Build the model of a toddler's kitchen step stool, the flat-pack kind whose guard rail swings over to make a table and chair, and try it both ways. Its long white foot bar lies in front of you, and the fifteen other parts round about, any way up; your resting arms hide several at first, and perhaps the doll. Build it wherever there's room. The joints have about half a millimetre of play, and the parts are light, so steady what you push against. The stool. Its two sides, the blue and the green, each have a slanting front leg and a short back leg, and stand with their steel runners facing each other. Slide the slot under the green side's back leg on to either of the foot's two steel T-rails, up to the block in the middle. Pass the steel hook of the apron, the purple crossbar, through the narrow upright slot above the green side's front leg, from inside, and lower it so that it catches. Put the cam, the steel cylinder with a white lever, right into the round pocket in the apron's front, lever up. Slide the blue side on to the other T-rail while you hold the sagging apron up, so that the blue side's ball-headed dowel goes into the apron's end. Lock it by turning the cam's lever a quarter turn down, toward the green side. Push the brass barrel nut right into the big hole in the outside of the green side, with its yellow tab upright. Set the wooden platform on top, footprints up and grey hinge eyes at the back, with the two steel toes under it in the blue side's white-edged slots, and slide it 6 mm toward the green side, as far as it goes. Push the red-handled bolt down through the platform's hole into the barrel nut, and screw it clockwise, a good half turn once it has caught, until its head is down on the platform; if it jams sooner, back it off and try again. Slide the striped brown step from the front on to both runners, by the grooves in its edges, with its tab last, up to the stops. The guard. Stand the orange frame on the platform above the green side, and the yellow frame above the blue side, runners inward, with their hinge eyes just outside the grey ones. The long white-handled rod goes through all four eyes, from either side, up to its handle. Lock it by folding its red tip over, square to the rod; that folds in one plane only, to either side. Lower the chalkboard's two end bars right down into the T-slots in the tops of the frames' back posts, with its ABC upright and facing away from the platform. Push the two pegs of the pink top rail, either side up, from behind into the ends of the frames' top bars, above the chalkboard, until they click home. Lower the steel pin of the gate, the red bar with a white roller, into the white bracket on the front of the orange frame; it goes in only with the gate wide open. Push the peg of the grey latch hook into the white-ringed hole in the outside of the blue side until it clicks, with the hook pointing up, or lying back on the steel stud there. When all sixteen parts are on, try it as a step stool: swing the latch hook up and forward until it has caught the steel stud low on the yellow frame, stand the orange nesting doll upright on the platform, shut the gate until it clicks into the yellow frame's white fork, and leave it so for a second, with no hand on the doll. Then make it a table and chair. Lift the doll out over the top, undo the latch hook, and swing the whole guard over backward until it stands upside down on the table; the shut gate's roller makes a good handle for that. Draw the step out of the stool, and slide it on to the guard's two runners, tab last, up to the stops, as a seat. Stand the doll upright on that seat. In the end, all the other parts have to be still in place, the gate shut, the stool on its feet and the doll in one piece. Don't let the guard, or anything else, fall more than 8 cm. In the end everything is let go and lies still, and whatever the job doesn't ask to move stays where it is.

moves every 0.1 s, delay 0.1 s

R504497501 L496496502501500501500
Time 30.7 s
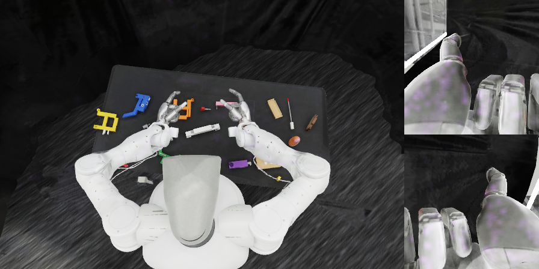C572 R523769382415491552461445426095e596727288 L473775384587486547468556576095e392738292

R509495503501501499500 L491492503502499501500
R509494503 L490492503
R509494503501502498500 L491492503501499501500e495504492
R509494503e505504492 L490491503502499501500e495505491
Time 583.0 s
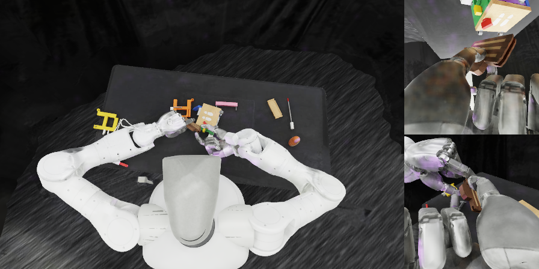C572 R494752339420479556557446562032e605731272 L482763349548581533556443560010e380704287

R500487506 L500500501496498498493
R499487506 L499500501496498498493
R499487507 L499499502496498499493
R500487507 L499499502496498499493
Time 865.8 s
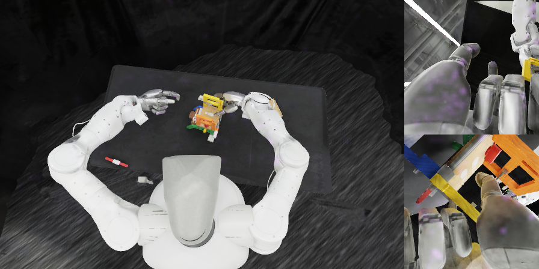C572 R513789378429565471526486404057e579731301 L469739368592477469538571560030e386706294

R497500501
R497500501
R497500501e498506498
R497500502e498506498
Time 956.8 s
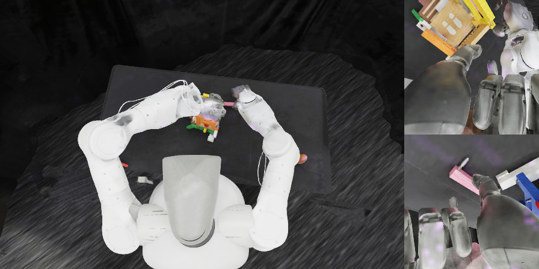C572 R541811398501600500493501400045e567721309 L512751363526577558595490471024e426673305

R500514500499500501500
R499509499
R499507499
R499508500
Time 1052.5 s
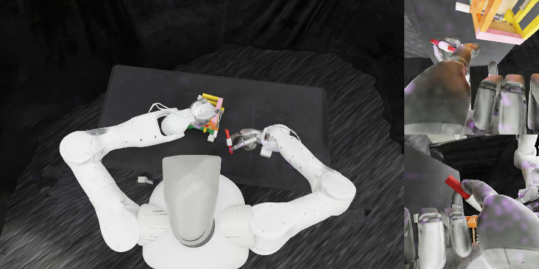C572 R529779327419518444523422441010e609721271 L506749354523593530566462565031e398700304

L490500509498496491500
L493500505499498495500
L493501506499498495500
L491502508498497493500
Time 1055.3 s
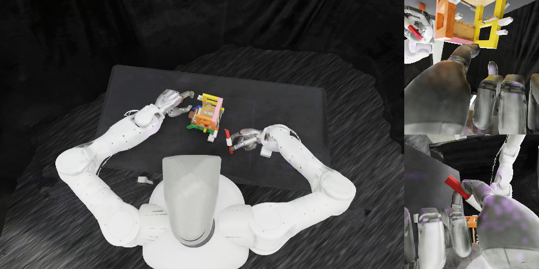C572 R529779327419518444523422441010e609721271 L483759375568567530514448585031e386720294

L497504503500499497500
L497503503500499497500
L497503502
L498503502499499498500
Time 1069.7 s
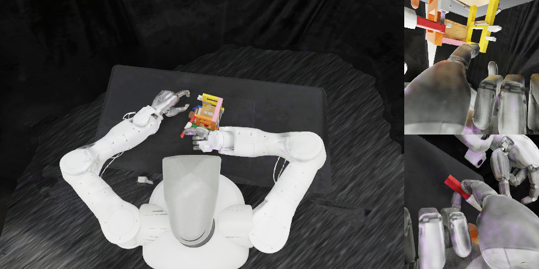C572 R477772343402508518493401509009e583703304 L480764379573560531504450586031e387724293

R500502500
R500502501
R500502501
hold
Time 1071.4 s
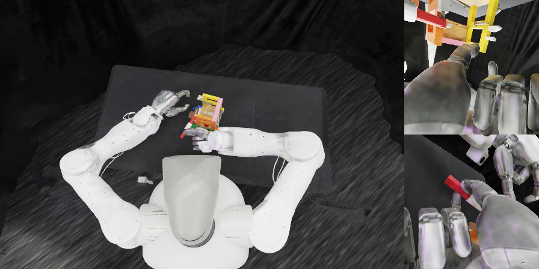C572 R477774343402509518492401509009e582704304 L480764379573560531504450586031e387724293

R500503500
R500504500
R500504500
R500503500
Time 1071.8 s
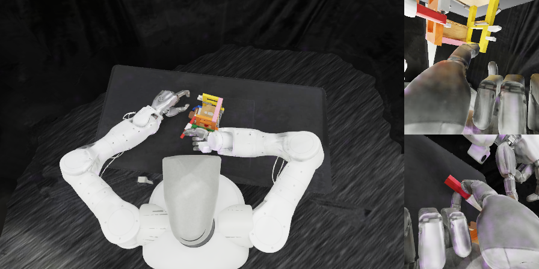C572 R477775343402509518492401509009e582705304 L480764379573560531504450586031e387724293

R500503501
R500503501
hold
hold
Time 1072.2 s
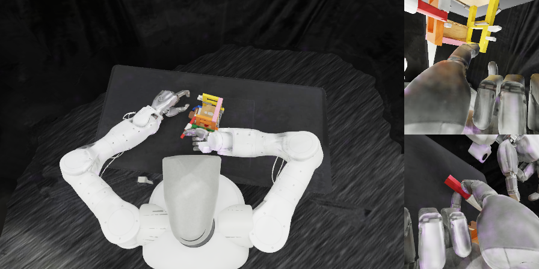C572 R477776343402509518492401509009e581705304 L480764379573560531504450586031e387724293

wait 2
R500501500500500499514
R500501500500500499510
R500500500500500500506
hold
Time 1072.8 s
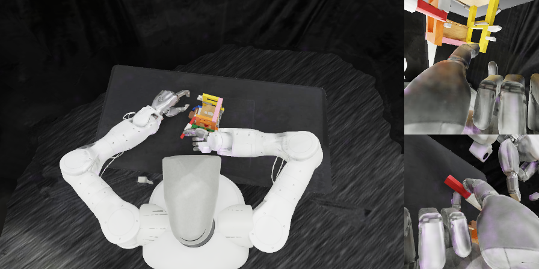C572 R477777343402510518492401509015e581705305 L480764379573560531504450586031e387724293

hold
hold
R501499499500500500518
R501499497500500500518
R502499497500500500510
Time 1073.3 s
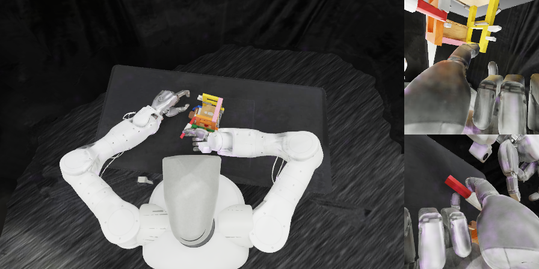C572 R477776343402510518492401509027e582705304 L480764379573560531504450586031e387724293

R502499498
hold
hold
hold
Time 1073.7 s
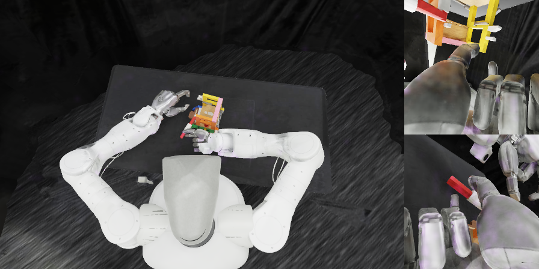C572 R477776342402510518492401509032e582705304 L480764379573560531504450586031e387724293

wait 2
R504499499
R508499498
R511499498
R513499498
R513498497
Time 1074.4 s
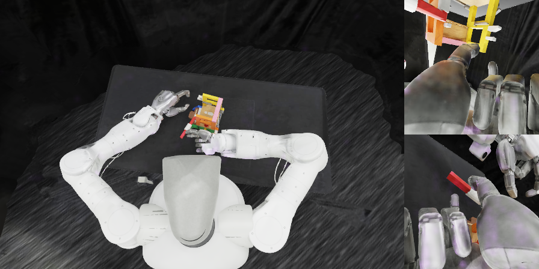C572 R481776341402510518492401509032e585704302 L480764379573560531504450586031e387724293

R509499498
R508500496501498502500
R510500492503496504500
R507500494502497503500
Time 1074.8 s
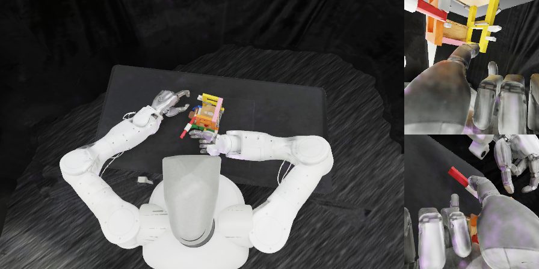C572 R485775339402507516494400507032e588703300 L480764379573560531504450586031e387724293

R501500493505495505500
R497499488508491509500
R499500492504494506500
R498498493505495506500
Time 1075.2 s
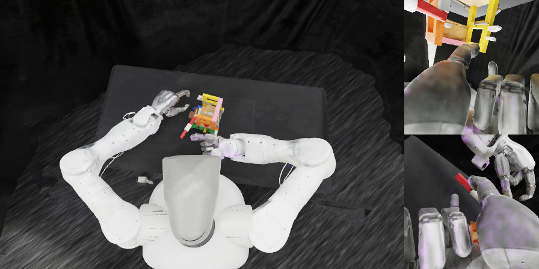C572 R486775336400498508502400499032e590705298 L480764379573560531504450586031e387724293

R496494490508492508500
R497496491506494507500
R498495492506495507500
R498493490508493508500
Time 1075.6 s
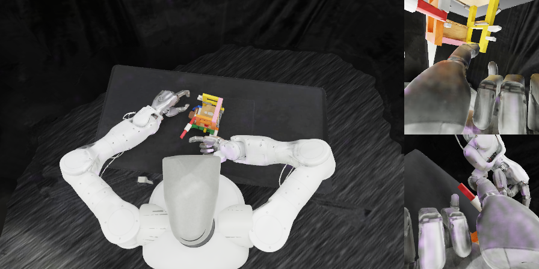C572 R484773332401488498512401489032e591707298 L480764379573560531504450586031e387724293

R498493492507494506500
R499493493508494506500
R500491491510494508500
R501493492507495506500
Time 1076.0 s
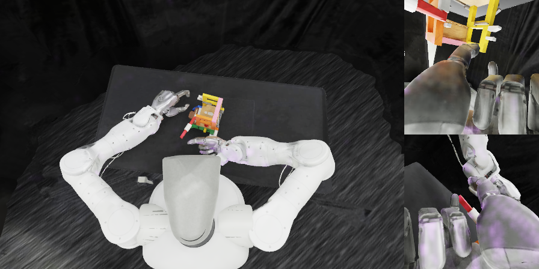C572 R484770329403479486524405478032e591709297 L480764379573560531504450586031e387724293

R503493493508495506505
R505491493511494507505
R504494494508496505500
R506494495509497505500
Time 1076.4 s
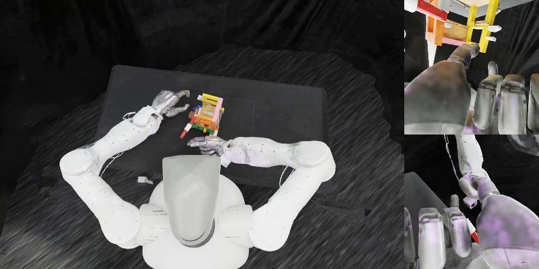C572 R485766326407473475534412468036e592710297 L480764379573560531504450586031e387724293

R508493494513495506500
R506495496509497505500
R508497497509498504500
R512497497514497504500
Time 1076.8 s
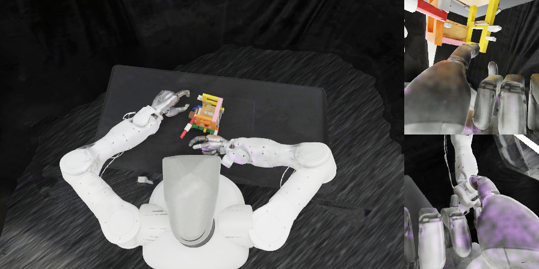C572 R488764323410471466542420456036e593711295 L480764379573560531504450586031e387724293

R509498499510498503500
R509500500509499501506e510508490
R513501500512499501506e512510487
R513501502511500501500
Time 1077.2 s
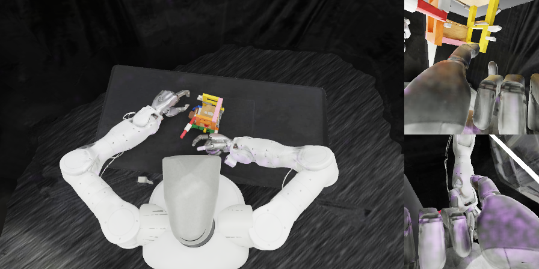C572 R492763323412475459546431444039e596712293 L480764379573560531504450586031e387724293

R511502503510501500500
R512505504510501499500
R513506504510501498500e509508489
R509504503508501499500e509510488
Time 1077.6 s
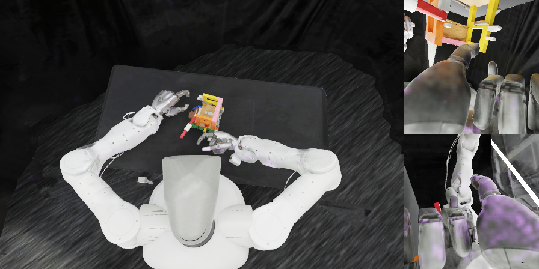C572 R497765324412483456545440434041e598713290 L480764379573560531504450586031e387724293

R509505504506502498500
R510506505507502497500
R511507506508502497500
R511507506508501497500e506507491
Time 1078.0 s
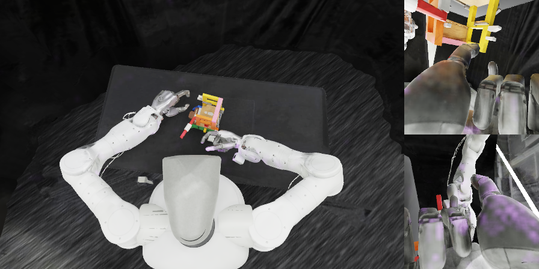C572 R502767325410491457541446426041e601715286 L480764379573560531504450586031e387724293

R508505504505501498500e506509490
R508506504504502498506
R509508505505502496506
R510508506505502496500
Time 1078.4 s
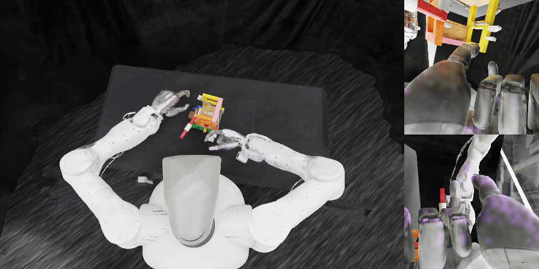C572 R506770327409500458537452421045e603717283 L480764379573560531504450586031e387724293

R510508506505502496500
R510508506506503496500e505505491
R506505504504502498500e505507491
R507506504502502497500
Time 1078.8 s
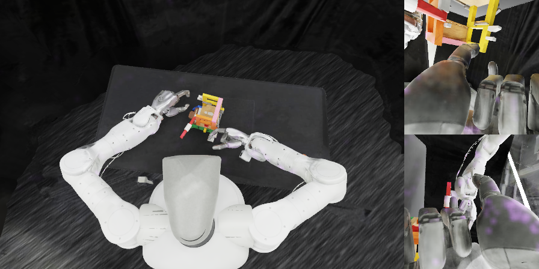C572 R509773330408507461532456416046e604718281 L480764379573560531504450586031e387724293

R509507505503502496500
R510508506504502495500
R510508506504502495500
R510509506504503496500
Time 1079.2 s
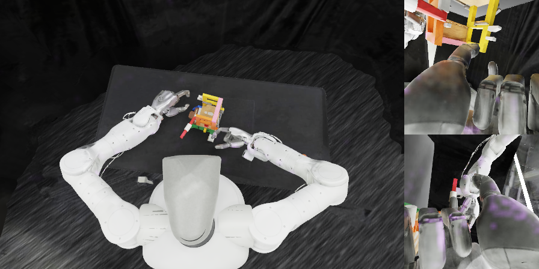C572 R513776331408515464527458413046e605718279 L480764379573560531504450586031e387724293

R508508505503502496500e503505493
R508507505503502496500e504505492
R510508505503503496500
R511509505502503495500
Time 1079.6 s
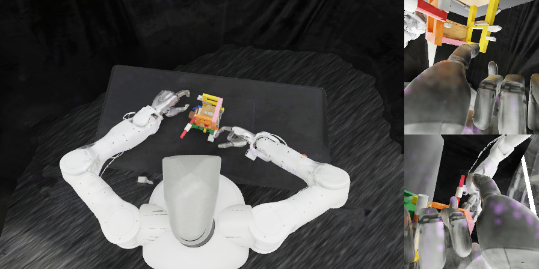C572 R517779334408522468521461410046e606719277 L480764379573560531504450586031e387724293

R511509506502502495500
R510508506503502495500
R510508505503503495500
R506505503502502497500
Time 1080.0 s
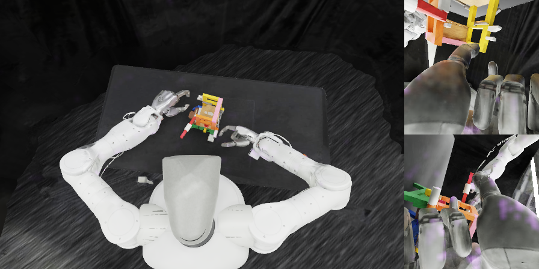C572 R521782336409530473515463408046e607718276 L480764379573560531504450586031e387724293

R506505503501501497505
R509507504501502495505
R511508505502503495500e503502493
R511507505502503495500e503503493
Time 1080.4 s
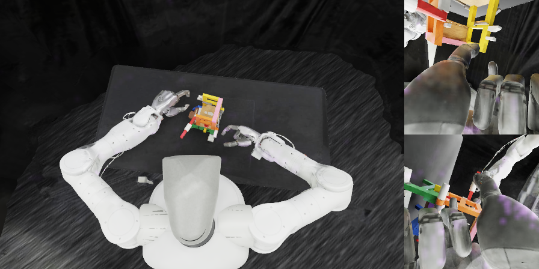C572 R525785337410536476511464407049e608718274 L480764379573560531504450586031e387724293

R512508505502503495500
R511508505502502495500
R507506503501502496500
R508505502501502496500
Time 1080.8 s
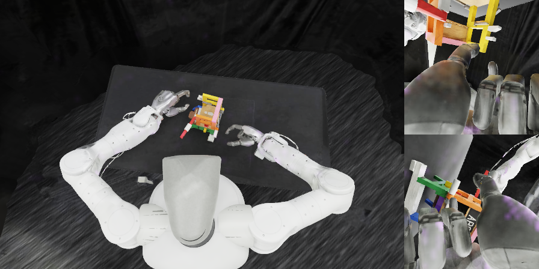C572 R529788339412543480505466406050e608718272 L480764379573560531504450586031e387724293

R511507503501502496500
R512508504501503495500
R511508504501503494500
R511507504501502495500
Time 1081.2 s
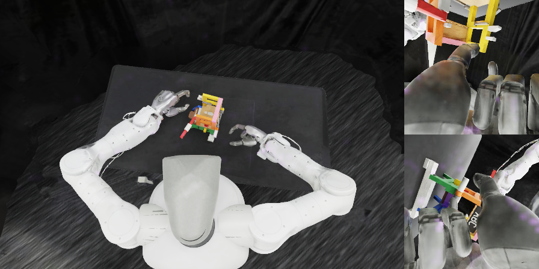C572 R533791340414549484499468405050e609717271 L480764379573560531504450586031e387724293

R512507504501502495500
R509505503501502496500
R509505502501502496505
R511506502501502495505
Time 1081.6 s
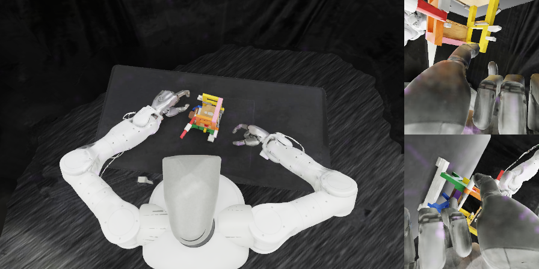C572 R538793342417555487494469405051e610717270 L480764379573560531504450586031e387724293

R512507503500503495500
R512507503500503495500
R513507503501503495500
R513506503501503495500
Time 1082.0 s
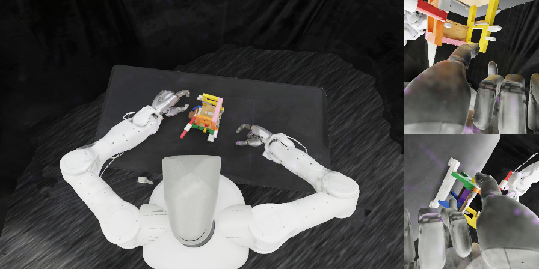C572 R543796342421561491489471405053e610716269 L480764379573560531504450586031e387724293

R509505502500502496500
R509504501500502496500
R512505501500502495500
R513506501500502494500
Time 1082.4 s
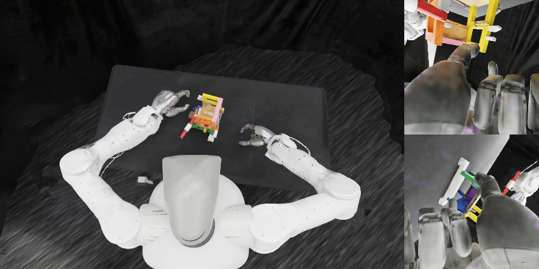C572 R547798343425566493484472405053e611715268 L480764379573560531504450586031e387724293

R513506502500503494500
R513505502500503495500
R513505501500502495500
R510504501501502496500
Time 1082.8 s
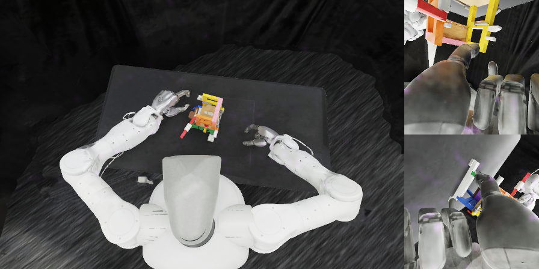C572 R552800343430572496478473406053e611714267 L480764379573560531504450586031e387724293

R510504501500502496500
R512505500499502495500
R514505500500503495500
R514505499500503495500
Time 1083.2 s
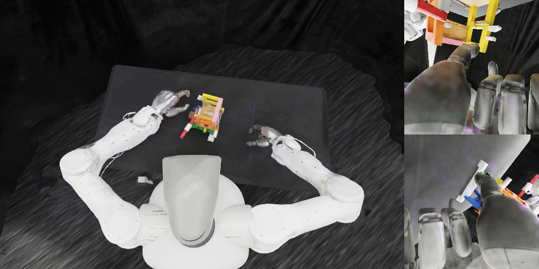C572 R557802344435576498473475407053e612714266 L480764379573560531504450586031e387724293

R513505499500502494500
R513504500500502494500
R510503501499502496500
R510503500499502496500
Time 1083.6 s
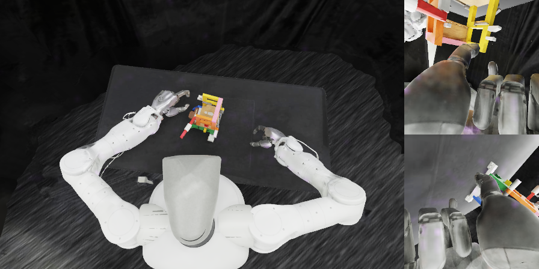C572 R563804343441581500469477408054e612713264 L480764379573560531504450586031e387724293

R513503499500502495500
R514503498500503495500
R514503498499503495500
R514503499499503495500
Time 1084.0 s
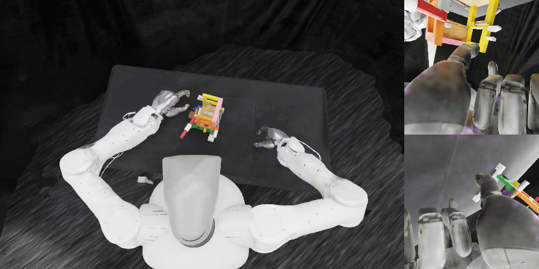C572 R568805343447585501464479409054e613712262 L480764379573560531504450586031e387724293

R514503499499502495500
R510502499499502496500
R510502498499502496500
R512502497499502495500
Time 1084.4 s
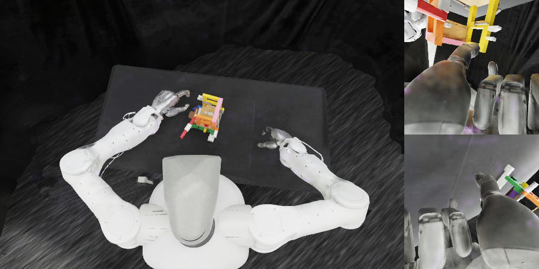C572 R573806342453588501459480411054e613711261 L480764379573560531504450586031e387724293

R514502497499503495500
R514502497499503495500
R514502497499502494500
R514502497499502494500
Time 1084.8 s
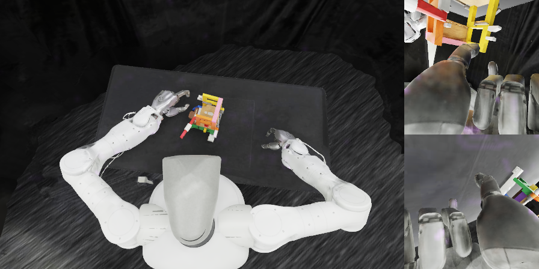C572 R578807341460592502455482413054e614710259 L480764379573560531504450586031e387724293

R511501498500502496500
R510500498499502497500
R512500497499502496500
R514500496499502495500
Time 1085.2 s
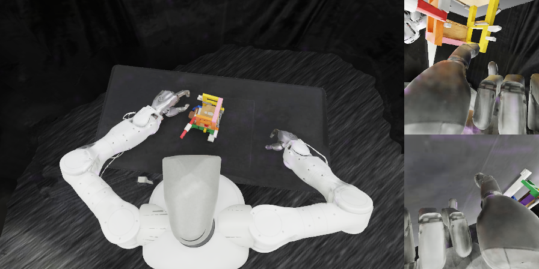C572 R583807340466594502451484414054e614709258 L480764379573560531504450586031e387724293

R514500495499503494500
R514500496499503494500
R514500496498503495500
R510500497499502496500
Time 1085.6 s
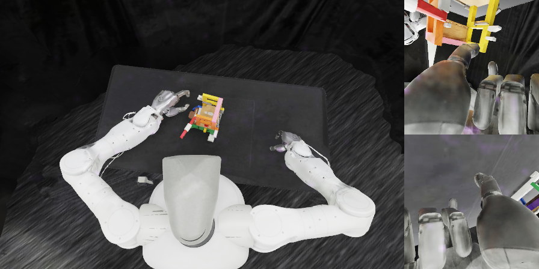C572 R589807338474596501447486416054e615708255 L480764379573560531504450586031e387724293

R510499496499502496500
R512499495499502496500
R513499495498502495500
R513498495498502495500
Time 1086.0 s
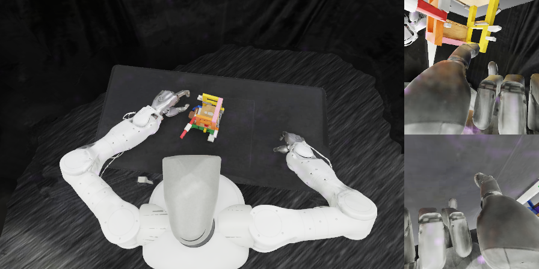C572 R594807336480598500444488418054e615707253 L480764379573560531504450586031e387724293

R513498495499503495500
R514498495499503495500
R510498496499502496500
R509497496499502496500
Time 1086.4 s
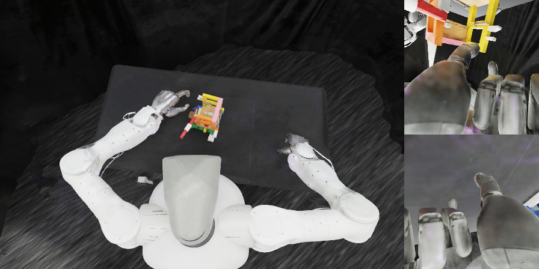C572 R599806333487599498440491421054e615707251 L480764379573560531504450586031e387724293

R511496495498502495500
R512495494498502494500
R512495494499503495500
R512495494499503495500
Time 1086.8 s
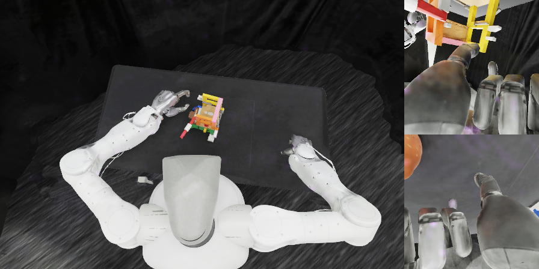C572 R603804331494600496437493423054e615706249 L480764379573560531504450586031e387724293

R512496494498502495500
R509497496499502496500
R507496496499502497500
R507495496499502497500
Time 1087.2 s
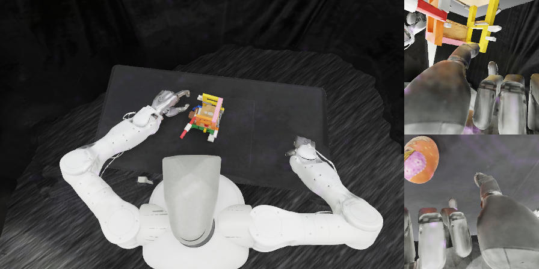C572 R608803329500600494434496425054e616705247 L480764379573560531504450586031e387724293

R508495496499502496500
R507496496499501496500
R506496496499501497500
R505496497499501498500
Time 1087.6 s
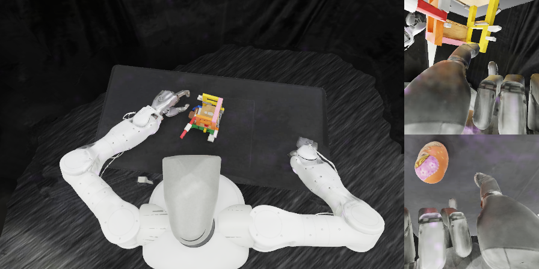C572 R610801327505600493433498426054e616704245 L480764379573560531504450586031e387724293

R505497497499501498500
R504497497499501498500
R504497498499501498500
R504498498
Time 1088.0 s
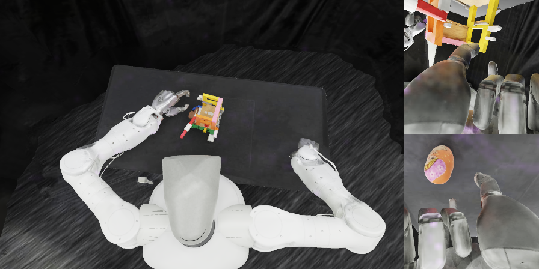C572 R612800326507599491432498427054e616704244 L480764379573560531504450586031e387724293

R504498498500501498500
R503498498
R502499498499502498500
R502499498499502498500
